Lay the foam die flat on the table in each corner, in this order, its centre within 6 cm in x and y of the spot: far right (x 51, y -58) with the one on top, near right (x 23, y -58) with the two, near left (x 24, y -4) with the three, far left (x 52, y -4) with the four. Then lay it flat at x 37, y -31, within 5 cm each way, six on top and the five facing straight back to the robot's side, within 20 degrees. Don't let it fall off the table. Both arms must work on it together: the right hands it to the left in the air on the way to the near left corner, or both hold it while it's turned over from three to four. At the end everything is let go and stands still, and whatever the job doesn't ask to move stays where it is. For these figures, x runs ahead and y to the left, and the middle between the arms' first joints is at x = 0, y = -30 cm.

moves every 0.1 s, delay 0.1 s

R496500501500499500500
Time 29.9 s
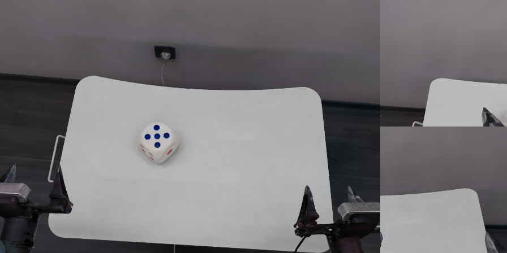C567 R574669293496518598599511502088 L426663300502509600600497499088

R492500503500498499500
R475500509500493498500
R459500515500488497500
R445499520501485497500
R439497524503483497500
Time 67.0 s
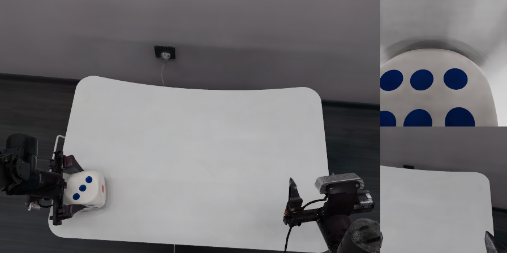C567 R566670298489541591599499512087 L439710296549587505487502599075

R503505499 L501499499499499499512
R503505499 L501499499
R502504499 L501499499
R502504499 L501499499
R502504499 L501499499
R501504499 L501499499
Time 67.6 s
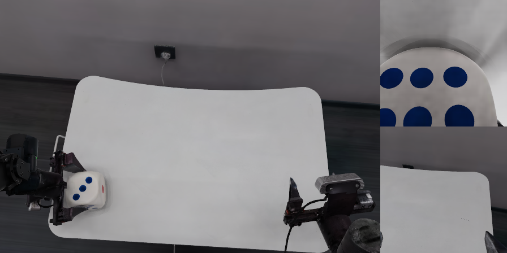C567 R566670298490541591599499512087 L439710296549587505486502599087

R501504499
R502504499
R502504499
R502504499
R501504499
R501504499
R502504499
R502504499
R502504499
R502504499
R502504499
R501504499
R501503500
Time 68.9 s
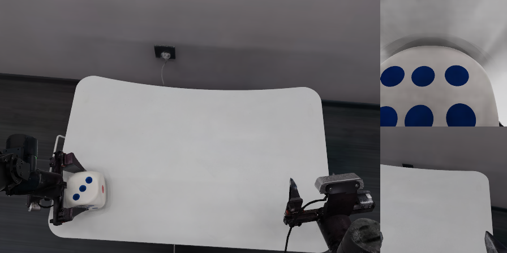C567 R566671298490542590599499512087 L440709296549587504486503599087

hold
hold
hold
hold
L500500500500500500460
L500499500500500500460
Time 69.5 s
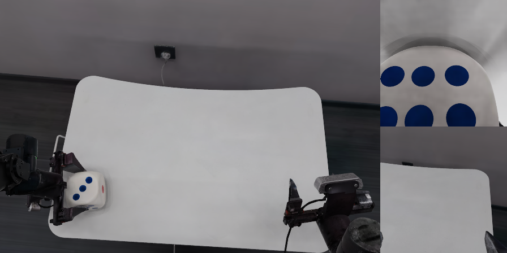C567 R566671298490543590599499512087 L440709296549587504486503599082

L500499500500500500460
L500499500500500500460
L500496500500500500460
L500492500500500500460
L500483502501502504490
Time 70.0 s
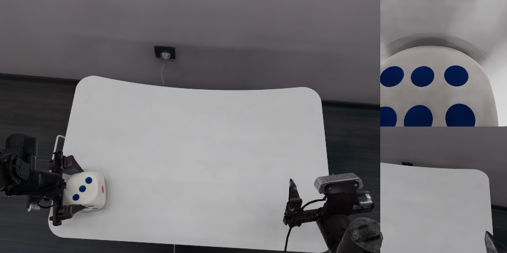C567 R566671298490542590599498512087 L440708296549587504486503599074

L501477503502504507490
L501477507505508519490
L501480509507512529490
L500489513510515538490
L498497516511516542490
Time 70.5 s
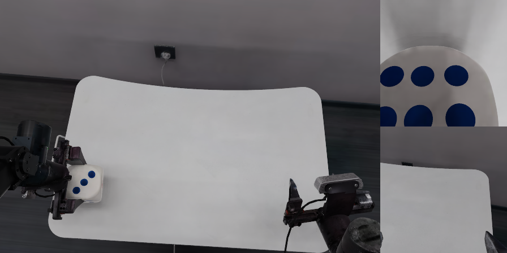C567 R566671298490542590599498512087 L442699299520598508505490599074

L497501518513516544490
L497500522515516545490
L496500523516516545490
L496499524516517545490
L496503523516517544490
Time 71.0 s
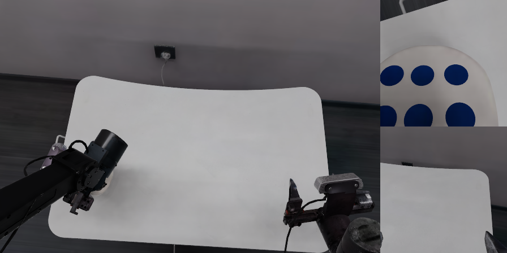C567 R566671298490542590599498512087 L443701305466590528540487591074

L498506523517517544490
L498509519514514536490
L498509516512511528490
L497508512509507516490
L498507507506504509490
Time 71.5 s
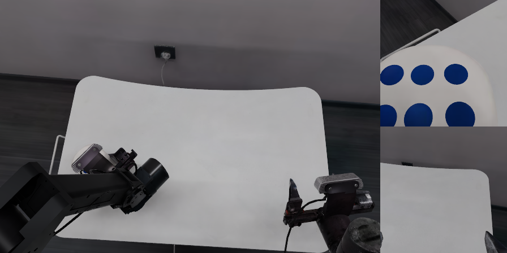C567 R566671298490542590599498512087 L442708312437556553564498577074

L499504505504502505490
L498502504503501505490
L498500503502501503490
L499500502502500503490
L500499501501500502515
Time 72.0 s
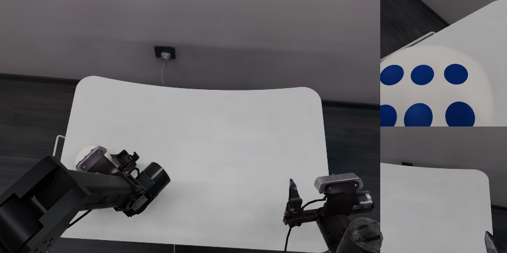C567 R566671298490542590599498512087 L442711313436552557566499575074

L499498501501500502515
L499498500501501502512
L499497501
L501496499
L503494498
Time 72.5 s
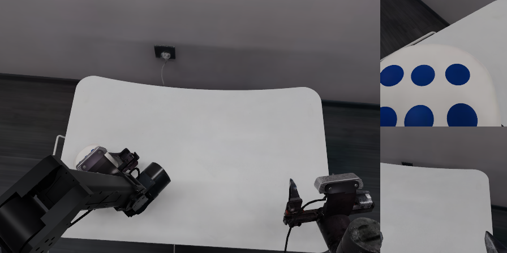C567 R566671298490542590599498512087 L442711313436552556566499576087

L510488492
L516483486
L519479482501500501500
L518478481500499500500
L509477488493499493500
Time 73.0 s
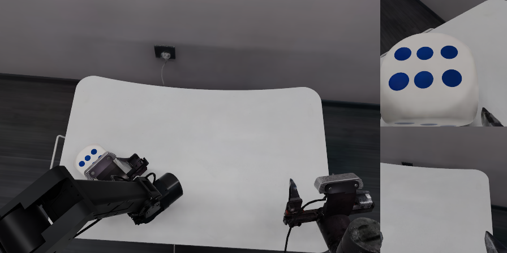C567 R566671298490542590599498512087 L449706307436552557566499575087

L500477495487500486500
L492477505479501477500
L488479509472503472500
L486483513469505469500
L485488513469506467500
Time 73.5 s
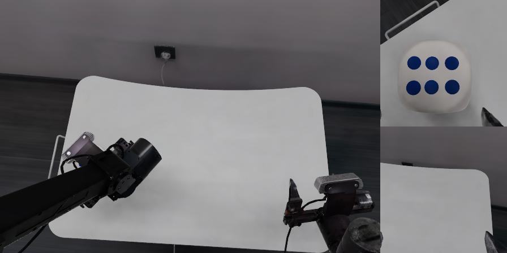C567 R566671298490542590599498512087 L447694309464588530562498578087

L484495512468506466500
L484499513469506465500
L486506509472506468500
L488508507475506471500
L494506502483505481500
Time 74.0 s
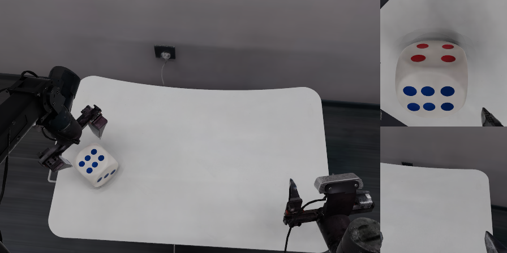C567 R566671298490542590599498512087 L440693317512599488563502578087

L498503499491504489500
L501500498497503496500
hold
hold
hold
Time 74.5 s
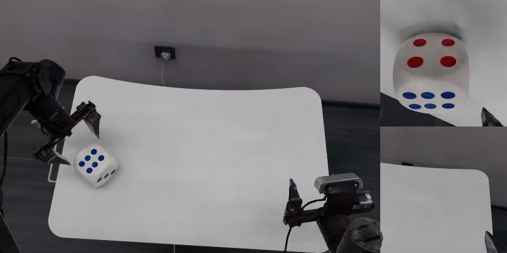C567 R566671298490542590599498512087 L439694317524594476566502575087

L499501498
L499502498499499500500
L500507497
L502511497
L504515498
L505517499
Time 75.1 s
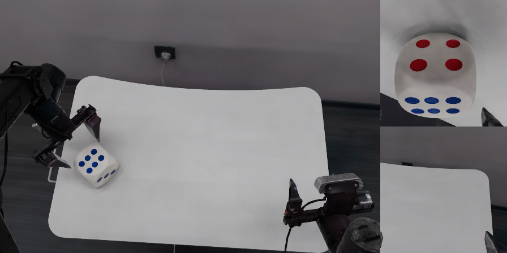C567 R566671298490542590599498512087 L439697315525594475565503576087

L505518498
L505519498
L505519498
L505519498
L505516499
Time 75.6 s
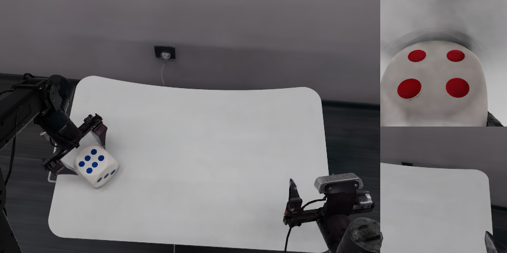C567 R566671298490542590599498512087 L441705313525594475565503576087

L504514499
L503510500
L502506500
L501503501501499501460
L501501501500499501460
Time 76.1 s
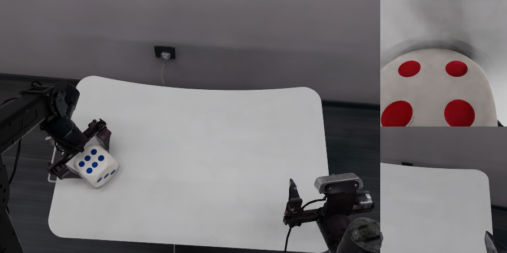C567 R566671298490542590599498512087 L442710313525594475565503576082

L500500501500500501460
L500500501500500500460
L500494500500500500460
L500488500500500500460
L500478500
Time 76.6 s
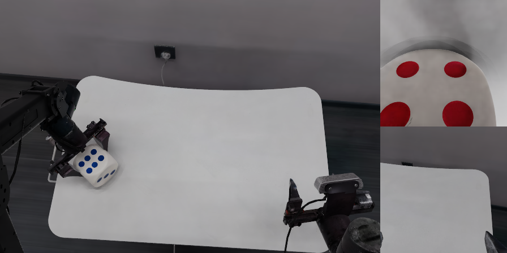C567 R566671298490542590599498512087 L442709313525594475565503576074

L501471501
L501475500
L500483498
L500491498
L501495500
